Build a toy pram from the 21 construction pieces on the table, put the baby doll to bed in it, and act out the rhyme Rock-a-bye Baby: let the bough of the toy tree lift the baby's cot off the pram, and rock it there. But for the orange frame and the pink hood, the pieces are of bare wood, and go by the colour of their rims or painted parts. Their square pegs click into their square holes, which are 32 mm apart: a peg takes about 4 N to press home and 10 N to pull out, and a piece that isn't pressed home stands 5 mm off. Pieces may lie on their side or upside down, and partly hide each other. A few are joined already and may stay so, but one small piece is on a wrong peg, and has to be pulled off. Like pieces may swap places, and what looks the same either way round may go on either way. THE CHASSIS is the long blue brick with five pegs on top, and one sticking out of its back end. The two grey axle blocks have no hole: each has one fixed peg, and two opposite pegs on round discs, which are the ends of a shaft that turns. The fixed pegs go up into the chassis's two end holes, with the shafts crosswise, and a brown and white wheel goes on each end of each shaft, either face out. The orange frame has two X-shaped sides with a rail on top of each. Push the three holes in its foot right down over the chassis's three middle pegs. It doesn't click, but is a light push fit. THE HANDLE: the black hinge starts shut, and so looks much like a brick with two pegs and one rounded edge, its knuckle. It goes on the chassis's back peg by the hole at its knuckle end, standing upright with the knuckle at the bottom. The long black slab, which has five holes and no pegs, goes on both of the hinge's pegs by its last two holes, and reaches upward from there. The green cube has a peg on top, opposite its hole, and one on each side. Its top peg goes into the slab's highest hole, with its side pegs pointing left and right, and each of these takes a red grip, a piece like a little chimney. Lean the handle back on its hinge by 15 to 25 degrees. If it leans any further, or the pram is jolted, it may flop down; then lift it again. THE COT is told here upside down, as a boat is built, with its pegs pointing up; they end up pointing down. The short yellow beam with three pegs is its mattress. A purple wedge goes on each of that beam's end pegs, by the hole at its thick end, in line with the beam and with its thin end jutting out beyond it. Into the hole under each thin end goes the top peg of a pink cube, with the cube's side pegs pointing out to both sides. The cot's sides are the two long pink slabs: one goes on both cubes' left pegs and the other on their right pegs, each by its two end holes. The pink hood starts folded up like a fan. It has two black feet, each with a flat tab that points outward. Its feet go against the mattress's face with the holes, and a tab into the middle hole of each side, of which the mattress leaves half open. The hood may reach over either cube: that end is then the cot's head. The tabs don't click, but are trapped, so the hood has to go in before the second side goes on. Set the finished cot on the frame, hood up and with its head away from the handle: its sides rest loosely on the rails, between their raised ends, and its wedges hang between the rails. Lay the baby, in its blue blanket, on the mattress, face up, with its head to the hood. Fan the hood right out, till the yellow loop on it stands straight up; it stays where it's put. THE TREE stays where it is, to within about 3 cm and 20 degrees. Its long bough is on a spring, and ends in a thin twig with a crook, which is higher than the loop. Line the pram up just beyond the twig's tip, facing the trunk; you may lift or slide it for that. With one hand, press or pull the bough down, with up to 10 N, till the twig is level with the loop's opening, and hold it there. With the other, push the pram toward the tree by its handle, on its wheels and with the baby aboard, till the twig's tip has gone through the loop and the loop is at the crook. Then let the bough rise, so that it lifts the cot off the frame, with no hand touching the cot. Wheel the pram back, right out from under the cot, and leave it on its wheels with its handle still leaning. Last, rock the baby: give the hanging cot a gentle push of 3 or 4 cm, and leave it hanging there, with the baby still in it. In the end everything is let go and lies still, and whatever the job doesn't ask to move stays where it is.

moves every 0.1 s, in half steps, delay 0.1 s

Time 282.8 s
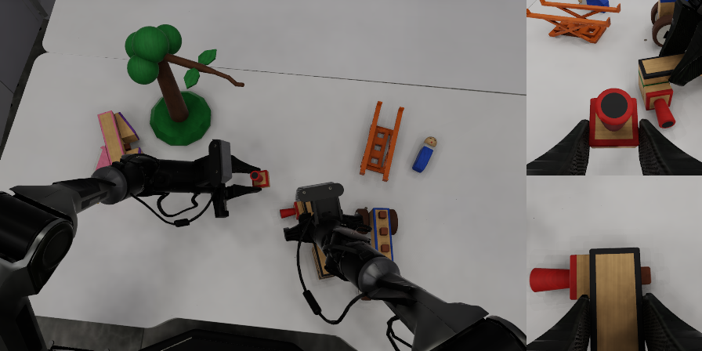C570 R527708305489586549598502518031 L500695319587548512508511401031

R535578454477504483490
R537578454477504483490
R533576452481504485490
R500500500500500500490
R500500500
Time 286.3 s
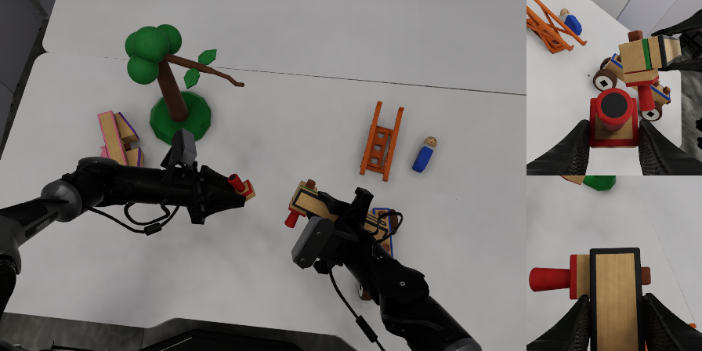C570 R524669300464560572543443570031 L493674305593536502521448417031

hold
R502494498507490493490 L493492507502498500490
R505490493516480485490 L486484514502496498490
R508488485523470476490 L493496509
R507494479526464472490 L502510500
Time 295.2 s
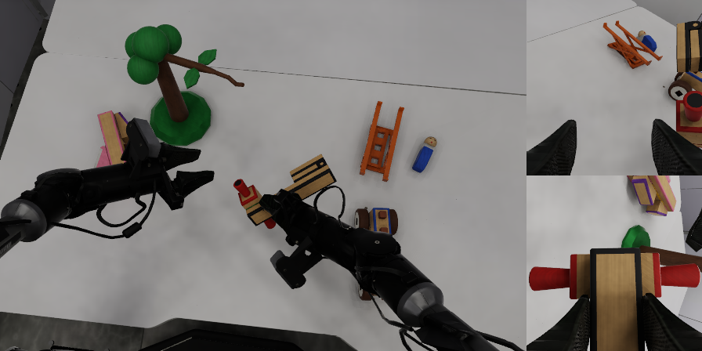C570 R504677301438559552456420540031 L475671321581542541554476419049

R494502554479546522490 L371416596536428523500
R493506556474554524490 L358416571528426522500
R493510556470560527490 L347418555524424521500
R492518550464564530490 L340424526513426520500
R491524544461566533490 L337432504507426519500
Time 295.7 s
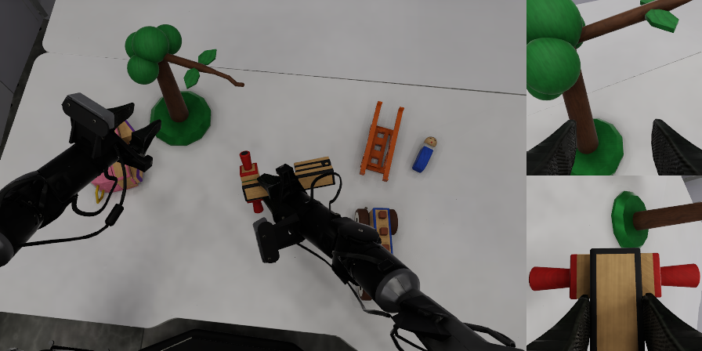C570 R502678311448559561486423563031 L450657336543541580587505450049

R489532532457564533490 L339446471494428515500
R485538523455564534490 L344458446488432512500
R479544509452562532490 L363478415475438506500
R476546500452562532490 L381492391468446501500
R470550489450560530490 L419508371461460494500
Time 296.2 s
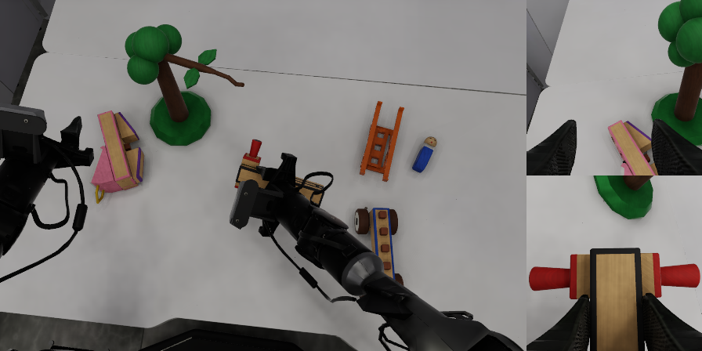C570 R499684316461568562534448578031 L420650328498550586598516492049

R465552481448558531490 L448516363457470487500
R458552468446554529490 L481520367459484482500
R453552459444552529490 L502522376460492480500
R455550457449544524490 L519516394469500481500
R457548458455536521490 L526512407475504482500
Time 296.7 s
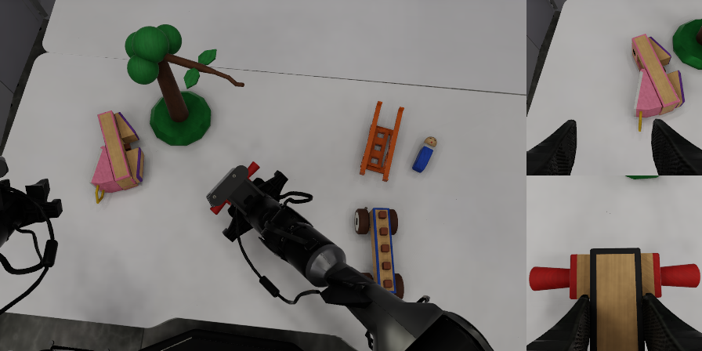C570 R491695311468581549571486569031 L412655302490574566599511504049

R471548470470522513490 L530506422481508483500
R483550482483514507490 L533504430483508482500
R493536493492506501490 L523498456490506487500
R496518499 L515494477496502490500
R496504503 L507488493503500493500
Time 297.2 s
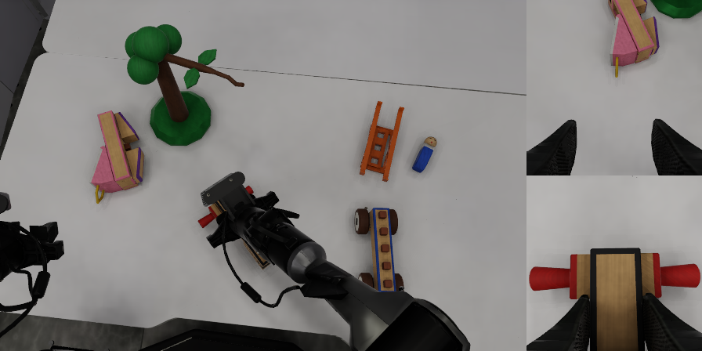C570 R486703306468587539581504559031 L416658288499583555600503497049

R496500503 L504488499503498495500
R496500503 L504486499505498495500
R496500503 L504486499505498495500
R496500503 L502488502506498497500
L502490502
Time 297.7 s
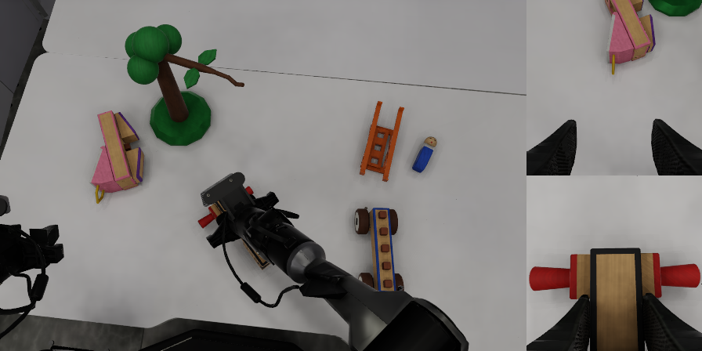C570 R486704306468586539581504559031 L417657287501583555600501497049

L500492502
L498494502
L498494502
L498496502
hold
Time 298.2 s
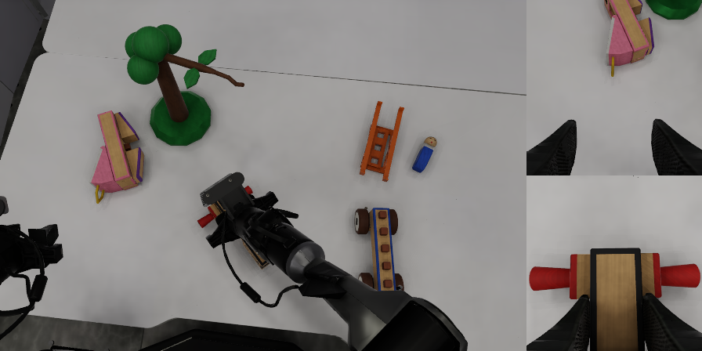C570 R486704306468586539580503559031 L417657287501583556600501497049

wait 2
R500506500
R502512500502498500490
R502516498
R503520495502496498490
R505520493
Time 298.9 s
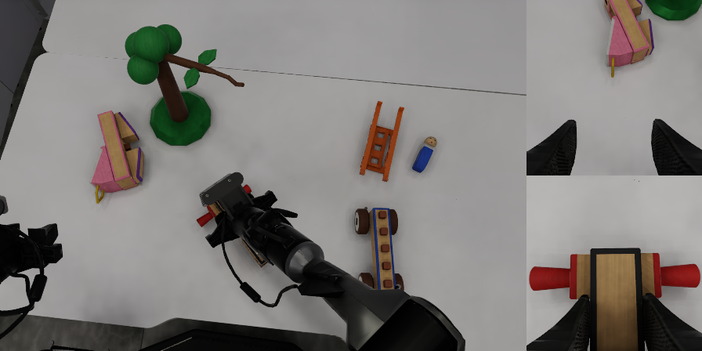C570 R485705307467585540580503560031 L417656287501582557600501497049

R505520493
R505516493
R505516495
R505516493
R507516493
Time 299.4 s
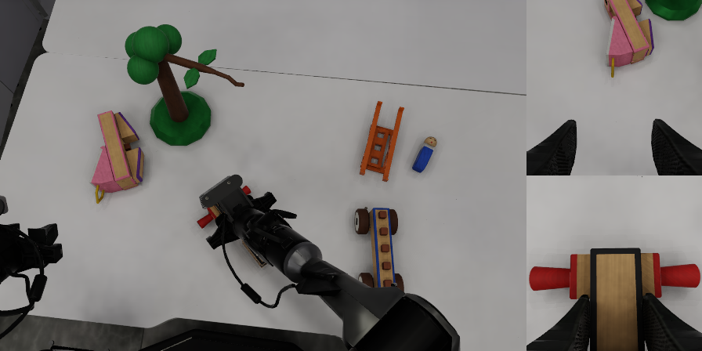C570 R485707307467585540579502561031 L417656287501582557600501497049

R507516493
R507516495
R505514495
R505512495
R507512495
R507512495
R507512495
R500500500500500500490
hold
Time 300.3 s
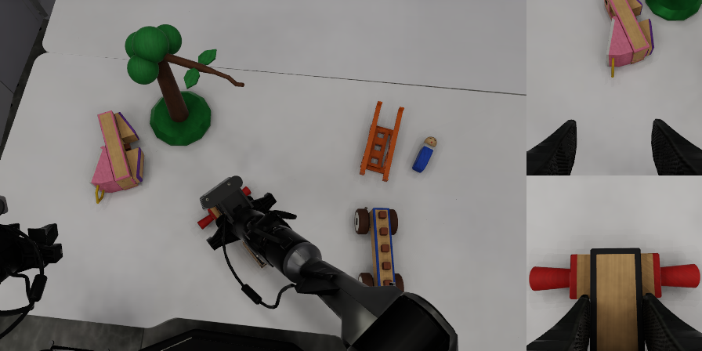C570 R485708307467585540579502562031 L417656287501582557600501497049

hold
hold
R500500500500500500519
R500500500500500500519
R500500500500500500513
hold
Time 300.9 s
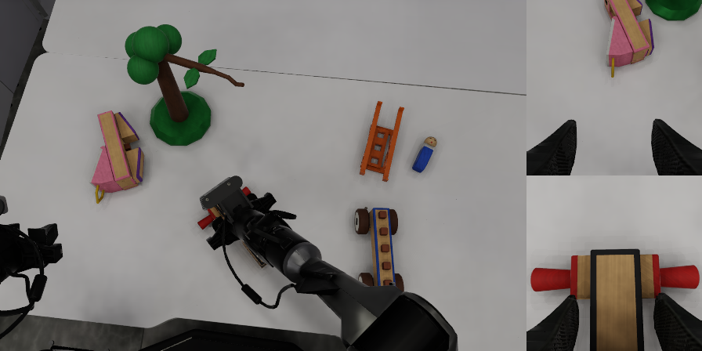C570 R485708307467585540579502562048 L417656287501582557600501497049

hold
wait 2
R509482491 L512494512499514504507
R515462481 L524488524498526511507
R526444476498502500500 L539486538494542515500
R534434472 L547488543493550517500
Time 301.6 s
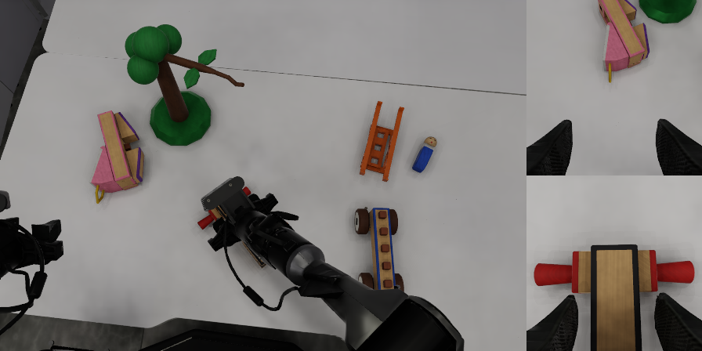C570 R486705305466585541579502561048 L419654289503582557599503490055

R558426468498508500500 L559490549491558522500
R579422465498512500500 L569490552492564524500
R605420459498518500507 L585496553492570526500
R622420454500520502507 L591502550492574528500
R631428445500524502500 L598512545493576530500
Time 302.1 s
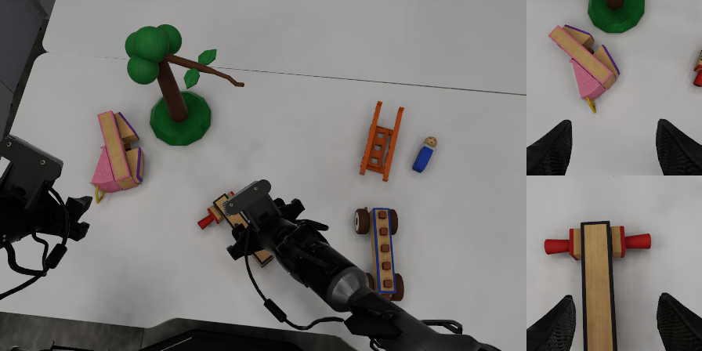C570 R499689298467584543582502557053 L432650300514585551586516451055

R634438436500524502500 L602518540493578530500
R635456430496528501500 L608530529493578530500
R638468425496528501500 L611536523493578530500
R641492435489536498500 L613550508493578530500
R643512443483542495500 L611560500491578532500
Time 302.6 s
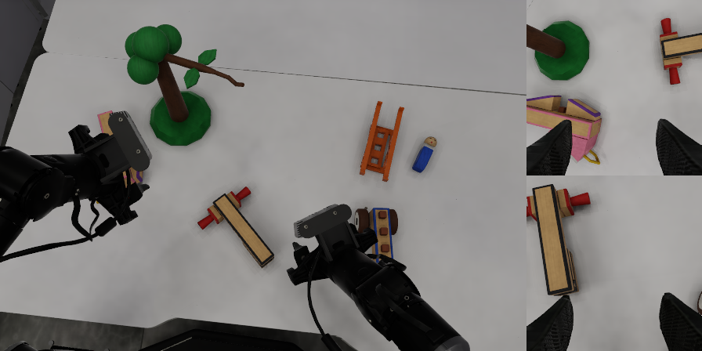C570 R525677286474583549591504542055 L455654309522590538544526414055

R633534471472548490500 L609570487491578532500
R625546494464552490500 L606576479491578532500
R608552515462548490500 L602584463489576530500
R593554526462544492500 L598590456489576532500
R567552524471532495500 L592596445487576532500
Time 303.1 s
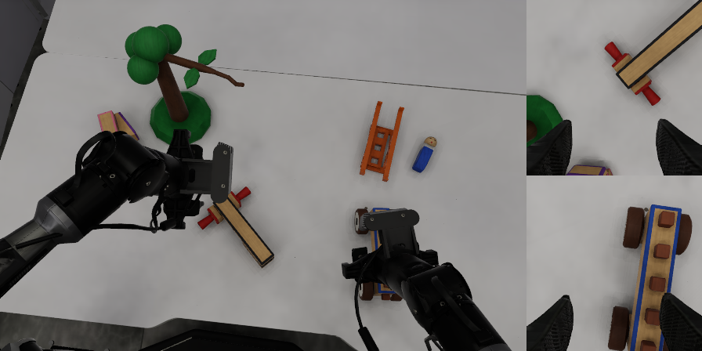C570 R550684283494593537599503510055 L478668306521595522489524404055

R548550519479522497500 L587600437487578532500
R528532508488512498500 L576600429487576530500
R515516504494508499500 L567598426488574528500
R505502505 L555590428490566526500
R505498505 L546582432492560524500
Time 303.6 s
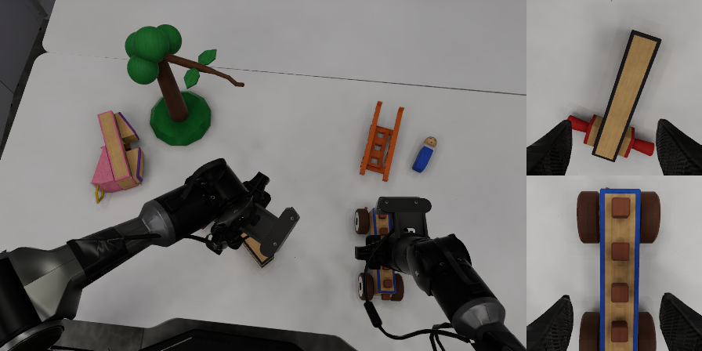C570 R557692285500597526600501499055 L496687294510599507440512421055

R505498505 L530572447493544517500
R505498503 L516566463494532513500
R505500503 L505544479497518509500
L500526488499510506500
L496514490499504504500
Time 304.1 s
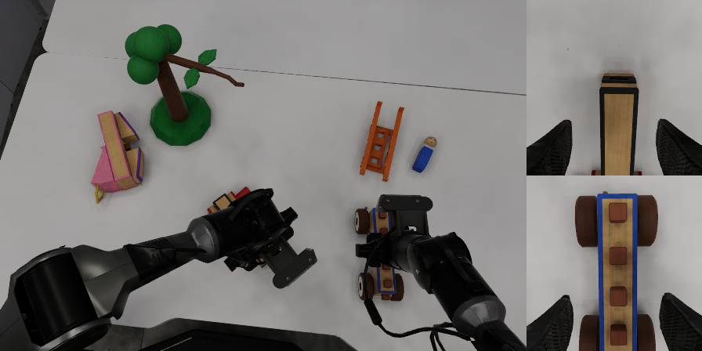C570 R558692286500596526600501497055 L502698287503600501422503438055

L492512491499504504500
L492512491499504504500
L493512493499504506500
L492512491499502506500
L493508493
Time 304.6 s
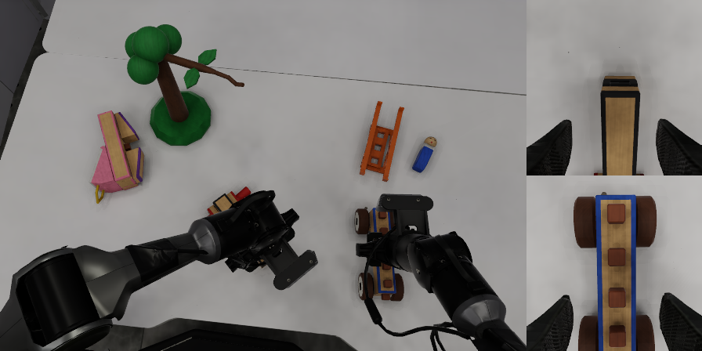C570 R558692286500596526600501497055 L502699286503600501421503439055

L493504495
L496502499
hold
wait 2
R500508502 L500510500498500502500
R501518504 L500520500497500505500
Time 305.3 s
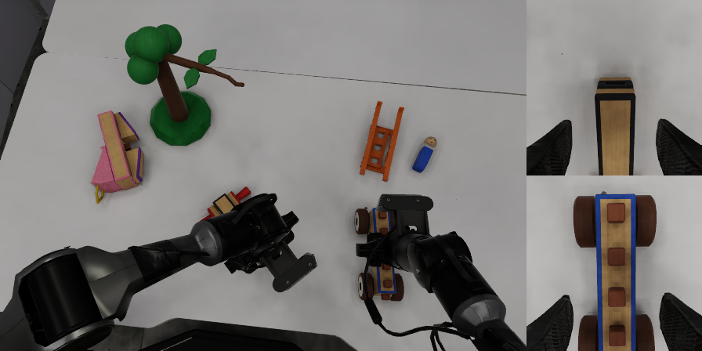C570 R558692286500597526600501497055 L502700286501600501421502439055

R501522506 L500526500497500505500
R501524508 L502524500497500505500
R501528506 L503524504
R499530506 L505522507
R499530504 L506520509
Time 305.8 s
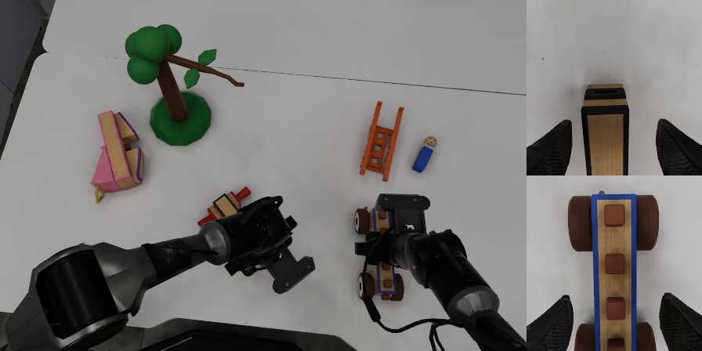C570 R558696287500597525600500497055 L500706285496600498420496439055

R499520504 L506514509
R500518502 L503514508
R500518502 L501516506
R500522502 L499518504
R500518500 L499514504
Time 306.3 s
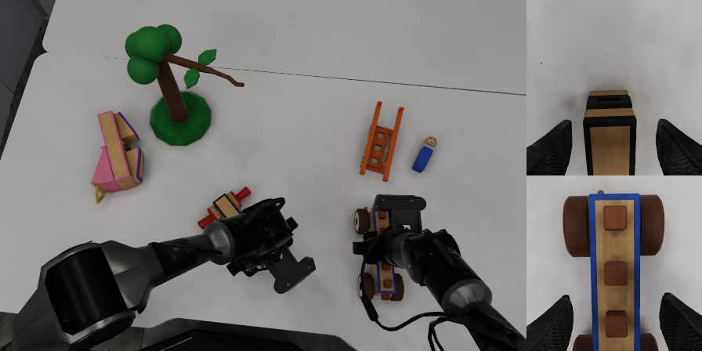C570 R558700288500597526600500497055 L501709285497600499420497439055

R498516500 L499512504
R498514500 L501512506
R498512500 L501508506
R500508500 L499506506
R500504498 L499502506
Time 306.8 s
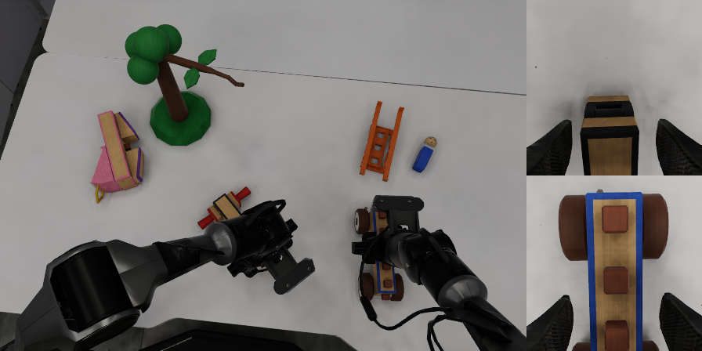C570 R558702289500597526600500497055 L501711285497600499420497440055

R500504498 L499502506
R498504498 L499500504
R498504498 L499500504
L499500504
hold
hold
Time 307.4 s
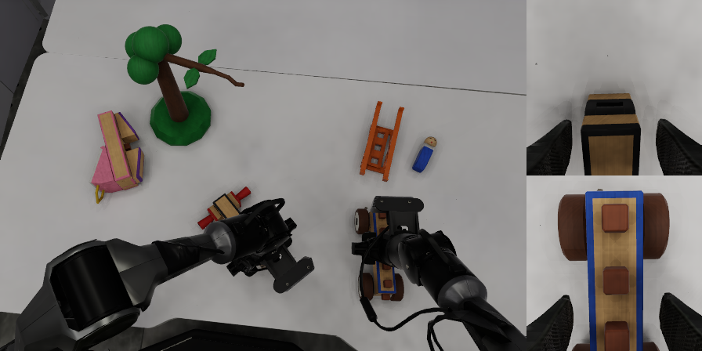C570 R558702288500597526600501497055 L501712286497600499421497439055

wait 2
R498500498 L504500497
R496500499500500502500 L507500495
R496500499 L507500495
R496500499 L507500495
R496498499500500502464 L508500497502500498465
R496498501500500502464 L508500497502500498465
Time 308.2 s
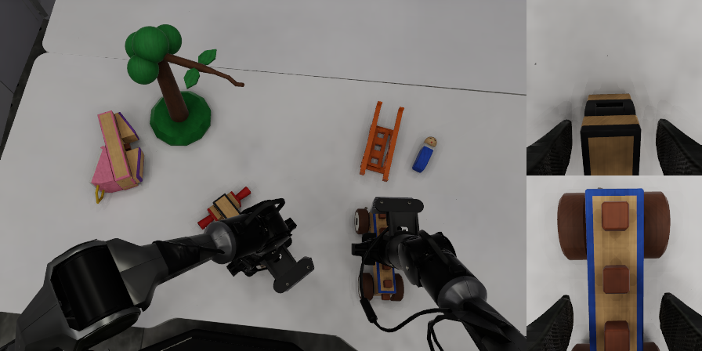C570 R558703288500597526600501497049 L501712285497600499421497439049

R498498500500500502478 L506500497502500498478
R498498500500500500489 L504500497500500500489
R498498500500500500489 L502500500500500500489
R498498500500502502489 L500498500500500500489
hold
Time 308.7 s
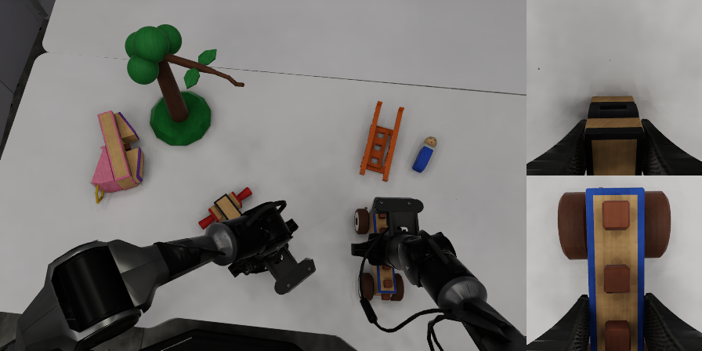C570 R558703288500597526600501497031 L502712285498600499420498439032

hold
R500492500 L502492500
R500486500 L502486498
R500472500 L502472500
R500460502 L502458502
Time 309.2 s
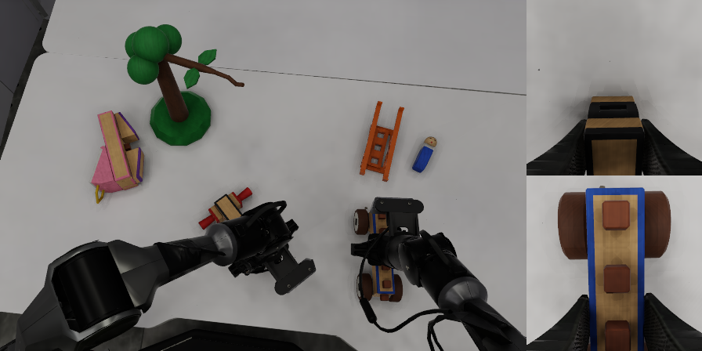C570 R558702288499597525600502496031 L502712285498600499420498440032

R501450506 L502448502
R499446508 L503440504
R499460508 L503452504
R501474508 L501466504
R501484508 L500478502
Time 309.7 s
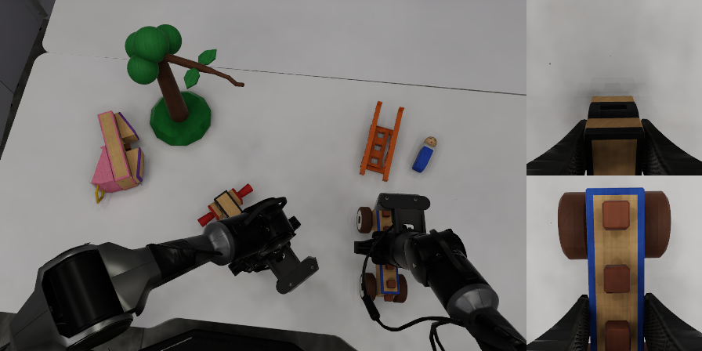C570 R558696287499597525600502495031 L502706285497600499420497440032

R501486508 L500482502
R502486510 L500484502
R502486510 L500490502
R501490508 L500496502
R501494504
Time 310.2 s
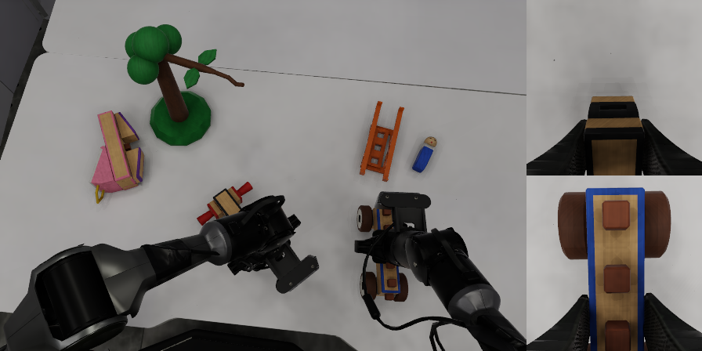C570 R558695288499597526600502496031 L502703285498600500420498440032

hold
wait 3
L507482495497494494490
L513464490496488490490
L531452477492472477490
L547450466489456467490
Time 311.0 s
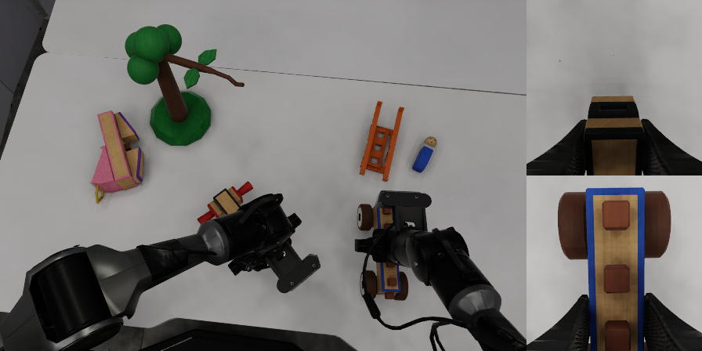C570 R558694288499597526600502496031 L503700284501600499422500437032

L560450458483444458490
L565450453479436455490
L565446453475434455490
L564440455472432454490
L559436462470432454490
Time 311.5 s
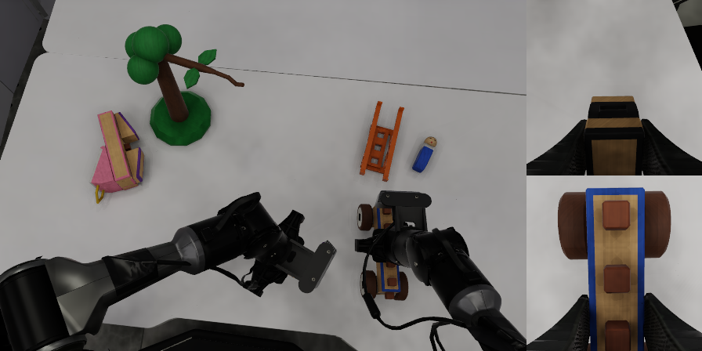C570 R558694288499597526600502496031 L514688277529595493453508412032

L553432467466432455490
L549428474465432457490
L545426479461432458490
L538424486459432458490
L533424491457432458490
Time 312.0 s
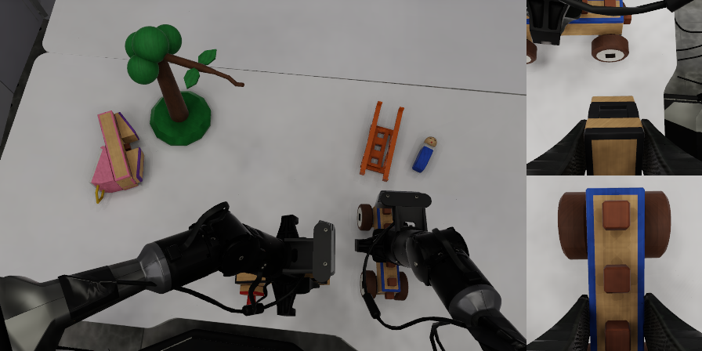C570 R558694288499597526600502496031 L523674272558581494498495400032

L524424496455434461490
L518424501453434461490
R493482505503504504490 L511424506451436461490
R487464510505508507490 L506426509449436462490
R470452525509520519490 L498430514447436462490
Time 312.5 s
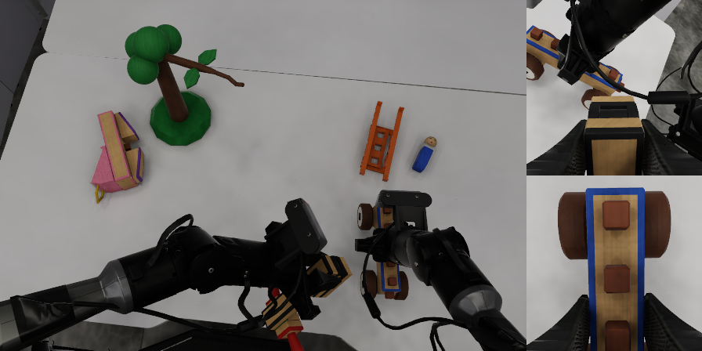C570 R558693288499596527600502496031 L527658271578563503534462414032

R453450534513532530490 L493432519447436462490
R436446543515544542490 L485436523445438462490
R429440548516550550490 L478440526445440460490
R424430555517552556490 L470446529443440461490
R424422559517552558490 L465450532443440461490
